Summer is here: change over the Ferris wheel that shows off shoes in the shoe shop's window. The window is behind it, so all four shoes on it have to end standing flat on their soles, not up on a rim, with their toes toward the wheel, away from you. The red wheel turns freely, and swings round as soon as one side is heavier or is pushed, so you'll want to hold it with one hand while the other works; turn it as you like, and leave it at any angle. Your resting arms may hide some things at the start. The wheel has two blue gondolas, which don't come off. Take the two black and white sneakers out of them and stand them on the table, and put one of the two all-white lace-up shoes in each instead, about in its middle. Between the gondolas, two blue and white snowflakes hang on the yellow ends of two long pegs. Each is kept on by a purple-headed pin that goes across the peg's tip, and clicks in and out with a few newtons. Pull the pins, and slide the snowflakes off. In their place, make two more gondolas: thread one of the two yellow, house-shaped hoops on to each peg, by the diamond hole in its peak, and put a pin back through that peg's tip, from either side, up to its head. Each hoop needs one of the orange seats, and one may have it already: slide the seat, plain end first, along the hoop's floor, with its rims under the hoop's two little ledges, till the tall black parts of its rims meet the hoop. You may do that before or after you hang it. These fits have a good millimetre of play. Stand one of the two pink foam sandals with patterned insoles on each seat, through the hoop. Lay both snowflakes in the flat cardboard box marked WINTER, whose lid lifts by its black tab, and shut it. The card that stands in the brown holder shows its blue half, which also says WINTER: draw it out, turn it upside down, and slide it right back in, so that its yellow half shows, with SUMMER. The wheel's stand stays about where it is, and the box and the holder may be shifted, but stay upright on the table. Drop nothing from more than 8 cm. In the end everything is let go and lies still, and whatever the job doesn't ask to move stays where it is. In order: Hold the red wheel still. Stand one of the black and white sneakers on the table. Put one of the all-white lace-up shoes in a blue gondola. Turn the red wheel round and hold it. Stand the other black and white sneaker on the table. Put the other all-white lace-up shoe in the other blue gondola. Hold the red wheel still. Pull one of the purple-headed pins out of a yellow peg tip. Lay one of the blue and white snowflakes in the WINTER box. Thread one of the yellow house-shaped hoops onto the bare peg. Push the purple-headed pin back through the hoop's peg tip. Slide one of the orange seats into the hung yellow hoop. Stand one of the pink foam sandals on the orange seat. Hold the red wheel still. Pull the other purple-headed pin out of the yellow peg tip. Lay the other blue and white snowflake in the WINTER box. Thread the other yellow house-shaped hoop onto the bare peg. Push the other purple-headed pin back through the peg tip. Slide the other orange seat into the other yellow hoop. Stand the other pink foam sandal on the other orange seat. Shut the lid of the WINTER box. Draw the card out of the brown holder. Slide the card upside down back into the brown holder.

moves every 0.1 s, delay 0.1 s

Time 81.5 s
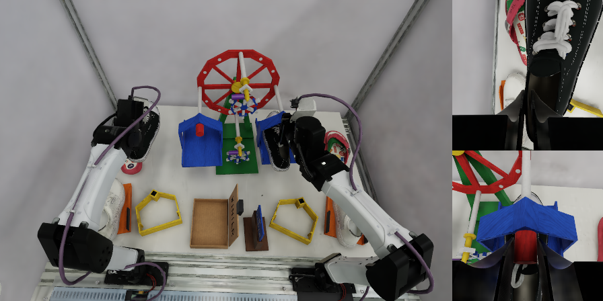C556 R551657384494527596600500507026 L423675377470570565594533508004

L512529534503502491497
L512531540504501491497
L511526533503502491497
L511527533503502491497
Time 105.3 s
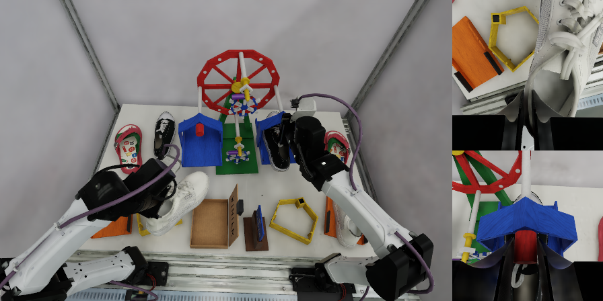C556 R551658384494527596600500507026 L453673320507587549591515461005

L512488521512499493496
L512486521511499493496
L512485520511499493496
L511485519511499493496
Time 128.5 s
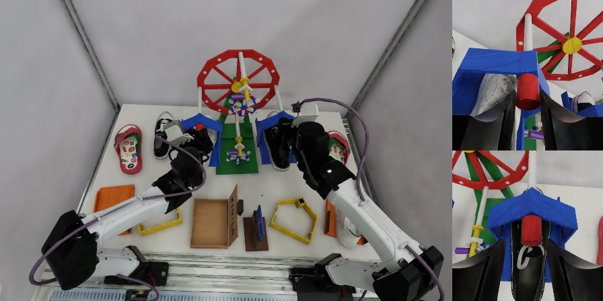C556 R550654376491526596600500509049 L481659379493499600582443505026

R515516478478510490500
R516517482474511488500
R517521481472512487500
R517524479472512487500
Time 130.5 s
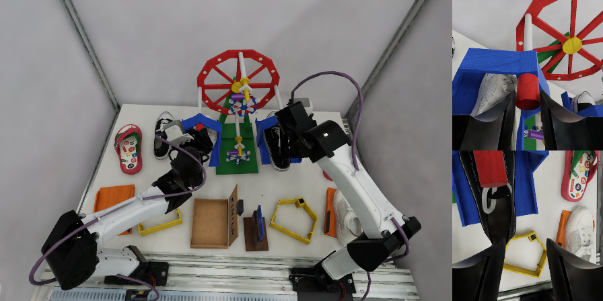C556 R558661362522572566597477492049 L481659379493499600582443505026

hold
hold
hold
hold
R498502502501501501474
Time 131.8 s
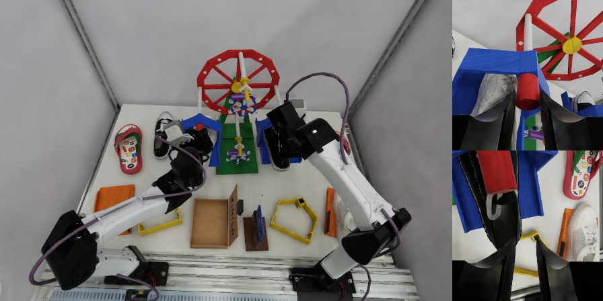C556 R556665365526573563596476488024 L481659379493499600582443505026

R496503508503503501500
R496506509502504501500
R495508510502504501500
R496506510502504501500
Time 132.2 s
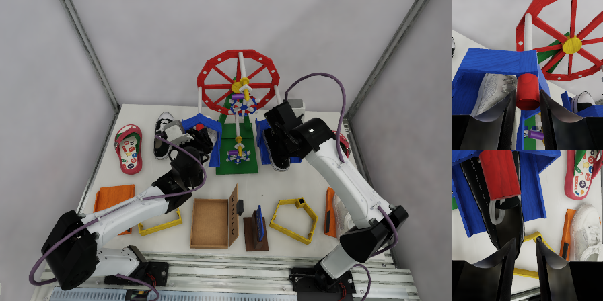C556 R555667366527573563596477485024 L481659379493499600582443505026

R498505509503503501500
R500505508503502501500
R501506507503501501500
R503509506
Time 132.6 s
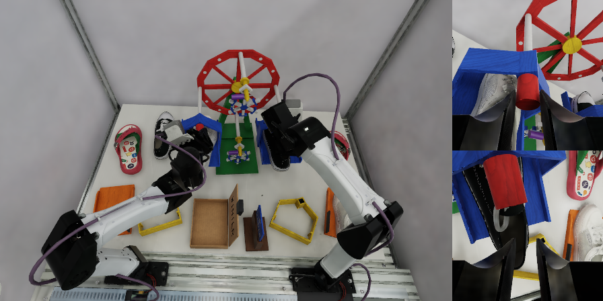C556 R554668368528572564596478483024 L481659379493499600582443505026

R504510505
R506509505
R506508505
R507510505
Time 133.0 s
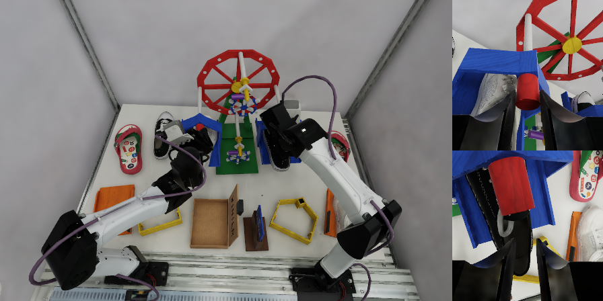C556 R553670369528572564596478483024 L481659379493499600582443505026

R508510504
R509507504
R509506504
R508505504
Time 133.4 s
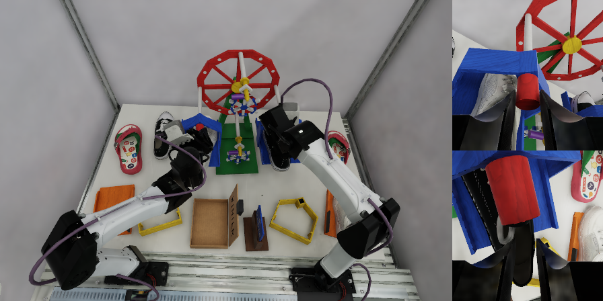C556 R554673370528572563596478482023 L481659379494499600582443505026

R508507503
R508508503
R507508502
R506507501
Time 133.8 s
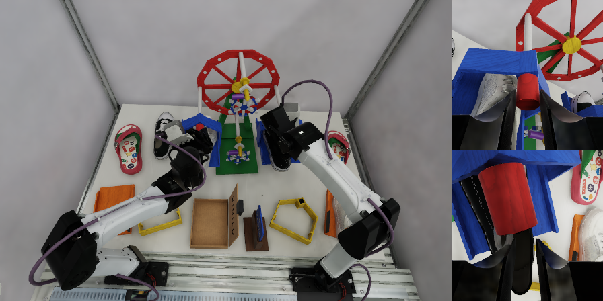C556 R555675372529571564596478482023 L481658379494498600582443504026

R505506500
R504505500
R505505499
R505505499
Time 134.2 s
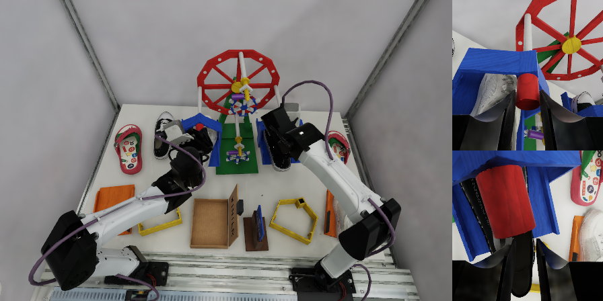C556 R556675372529571565596478482023 L481658379494498600582443504026

R504504499
R502503498
R500502498
R500502498
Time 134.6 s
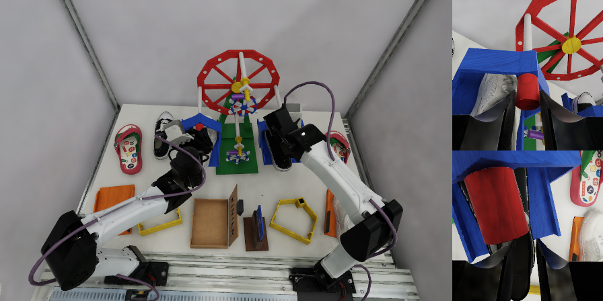C556 R557676372528571565596478482023 L481658379494498600582443504026

R500502498
R500502498
R500502498
R500502498
R500502498
R501502498
R500502498
R500502498
R501502498
R501501498
R501502498
R500502498
R501502498
R501502498
R501501498
R501501498
R501501498499500500477
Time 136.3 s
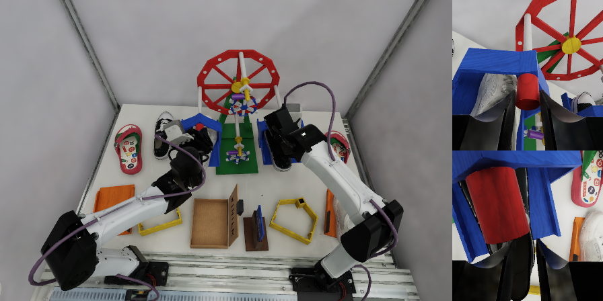C556 R556676372528571565596479482023 L481658379494498600582443504026

R501501498499500500477
R500499501500500500487
R500497503
R500497503
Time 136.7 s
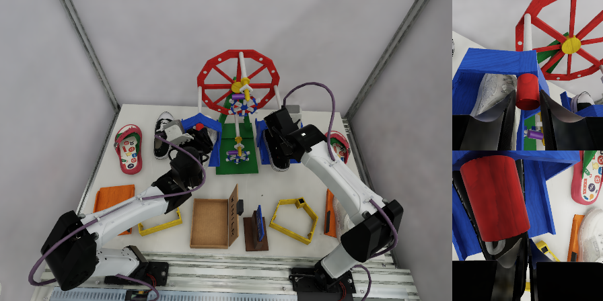C556 R557677371527573563596478484004 L481658379494498600582443504026

R500497503
R500497502
R500497503
R500497502
R500497502
R500497502 L500502501
R500497502
R500497502
R500497502
R500497502
R500497502
R500497502
R500497502
R500498502
R500497502
R500497502
R500497502
R500498503
R500498502
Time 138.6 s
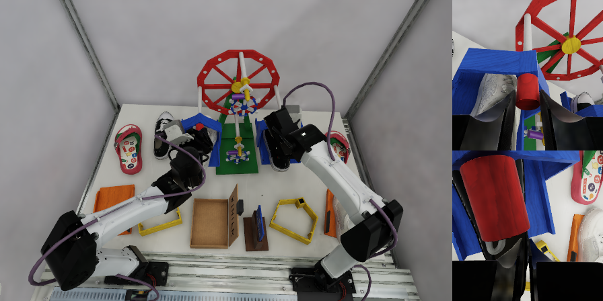C556 R557677371528573563596477484004 L481658379494498600582443504026

R499498502
R499498502
R500498502
R500498502
R500498502
R500498502
R500498502
R501494497
R501489492502499500496
R505489478501496500496
R510488465501494500496
R512488453501491500496
R512488447501489500496
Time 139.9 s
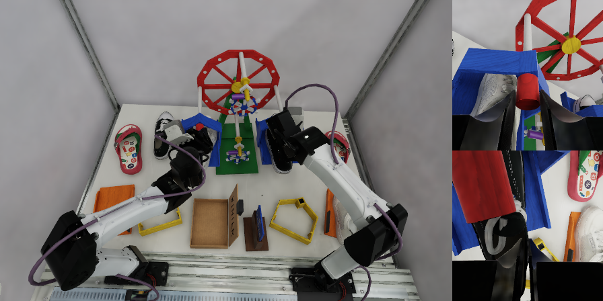C556 R560675364527572563596477485004 L481658379494498600582443504026

R508491449501490501496
R504497451500491500496
R504502452499491500496
R506504452498492499496
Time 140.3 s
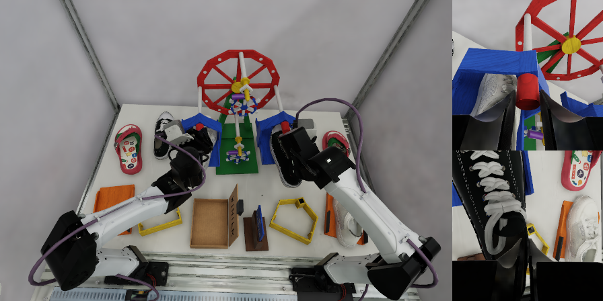C556 R562671350521571567597478493004 L481658379494498600582443504026

R511502452498493500496
R513500452499493500496
R517499454499492500496
R520500455499491499496
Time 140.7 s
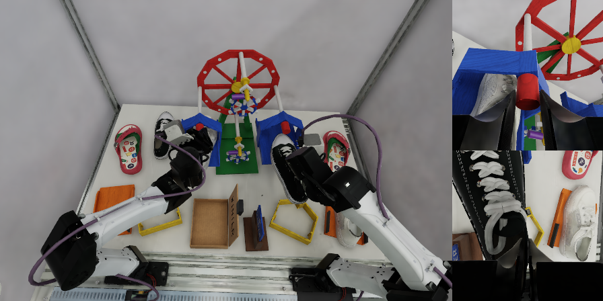C556 R565669336515571569598479501004 L481658379494498600582443504026

R520501458498492498496
R517502459497492498496
R513502464497495496496
R511501469497499496496
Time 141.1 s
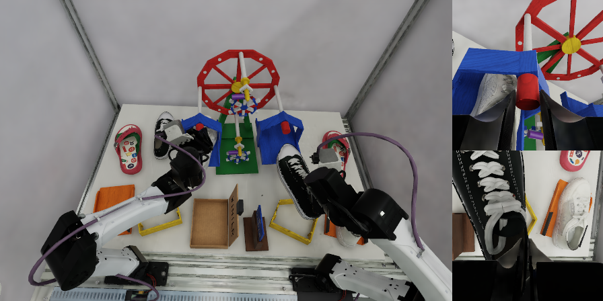C556 R570667323509570571597479509004 L481658379494498600582443504026

R517495492499506494496
R525488513502512494496
R531483530504516492496
R522487527504510492496
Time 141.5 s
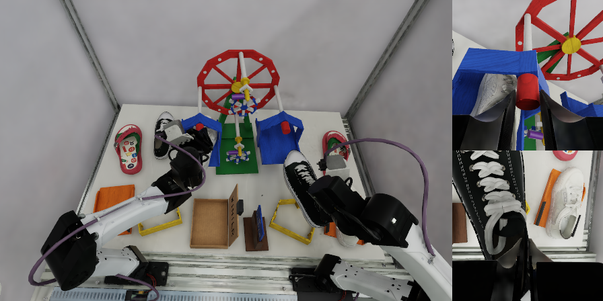C556 R577665322520571568597475498004 L481658379494498600582443504026

R515486530504505493496
R514484534505504494496
R519482541506508494496
R513484533506505496496
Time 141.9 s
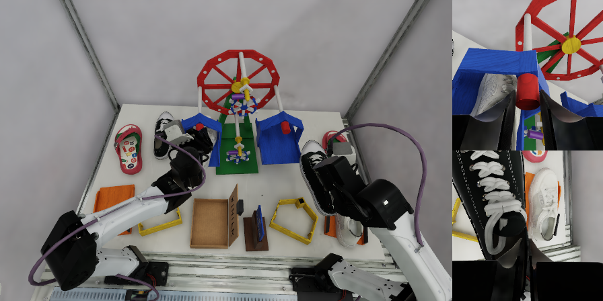C556 R585662330535568564593466486004 L481658379494498600582443504026

R509488536506502497496
R510491540506502497496
R513491544506504497496
R510497550506502499496
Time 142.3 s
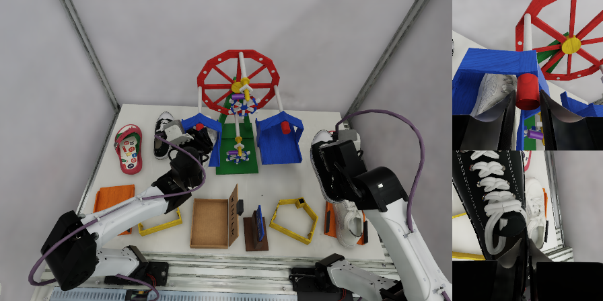C556 R591661338544566561590461478004 L481658379494498600582443504026

R505501553506499500496
R503503552507498502496
R500510552506496504496
R497515552505494505496
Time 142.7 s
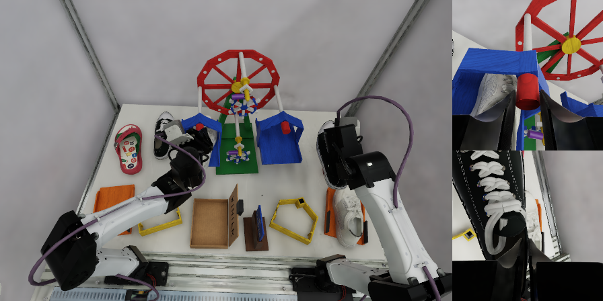C556 R595663350548564560587459474004 L481658379494498600582443504026

R495520553504493506496
R493518542504493505496
R492520542503493506496
R493521543504492506496
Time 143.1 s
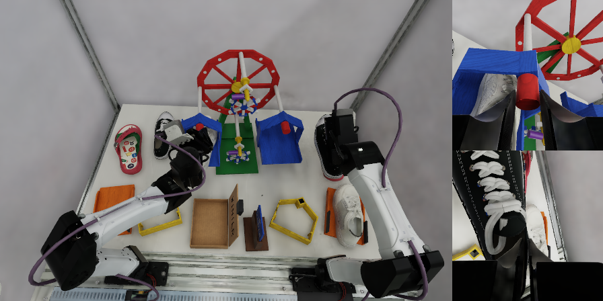C556 R596669361546566560589461475004 L481658379494498600582443504026

R495523549504493507496
R494519541504493506496
R493520542504493506496
R492518543505492507496
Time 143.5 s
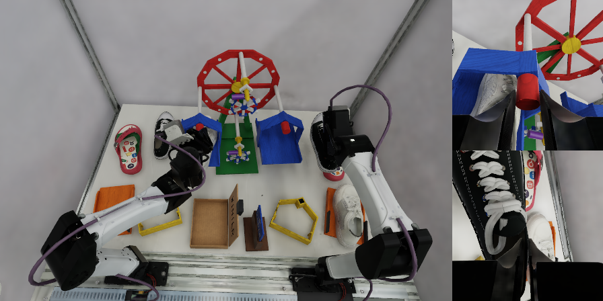C556 R597676371543568559590463476004 L481658379494498600582443504026

R494520549506493507496
R494515542506493506496
R494512544506493506496
R493508547508492507496
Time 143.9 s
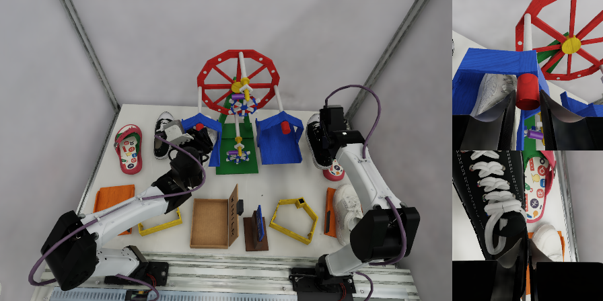C556 R598686380540572557591465479004 L481658379494498600582443504026

R494508554509493508496
R494504547509493507496
R493504547509493507496
R493504548509492507496
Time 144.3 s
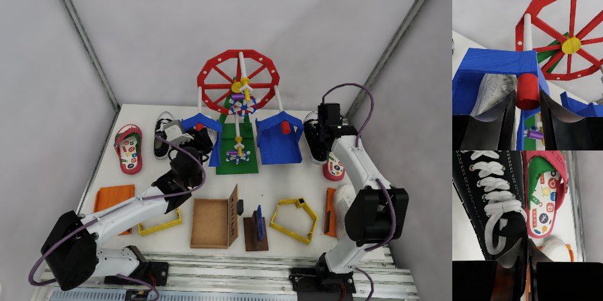C556 R599693389537574556593469480004 L481658379494498600582443504026

R494505554509492507496
R494502547509493506496
R494506545508493506496
R493507545508492506496
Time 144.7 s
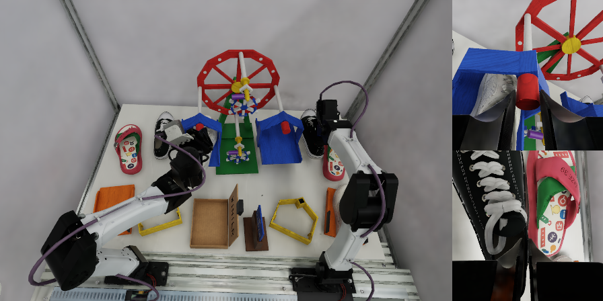C556 R600699399534575556594471481004 L481658379494498600582443504026

R494507551509492507496
R494513545509493506496
R494515535508493506496
R492513526508493505496
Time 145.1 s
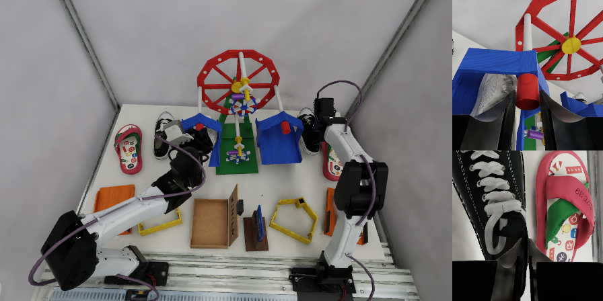C556 R600707408532576557595474482004 L481658379494498600582443504026

R492504522509493504496
R492504519509494504496
R493507514507494504496
R493511511506494504496
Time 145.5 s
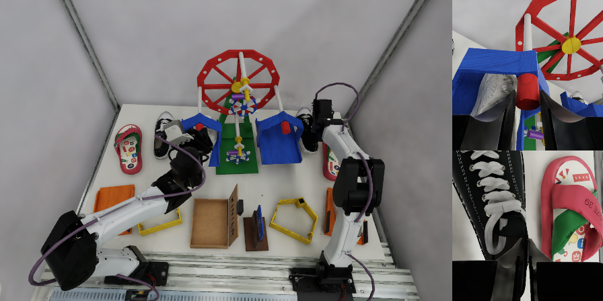C556 R600709411531574559595475482004 L481658379494498600582443504026

R493512510505494504496
R493512510505494503496
R493510511505494503496
R493509511505494503496
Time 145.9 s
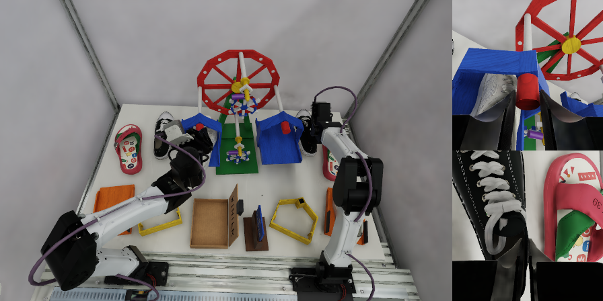C556 R600713411531575559595475482004 L481658379494498600582443504026

R492508510505494503496
R493506510505494503496
R493503509505494503496
R493501510505494504496
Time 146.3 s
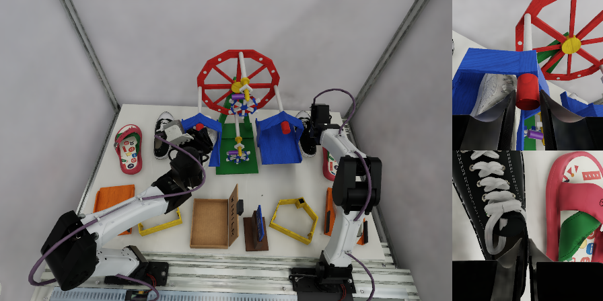C556 R600715411531575559595475482004 L481658379494498600582443504026

R492500510505495504496
R492500509505495504496
R493500509505495503496
R493500508505495503496
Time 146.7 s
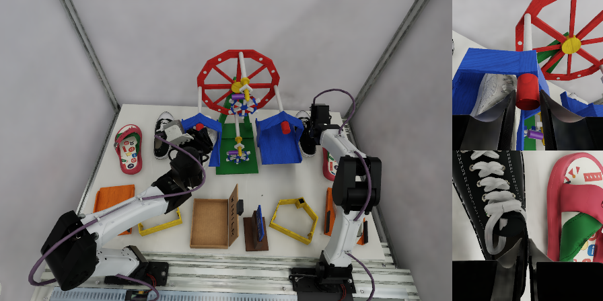C556 R600716412529574561596477483004 L481658379494498600582443504026

R495498507504496502496
R497496506503497502496
R499494505503499501496
R500495503
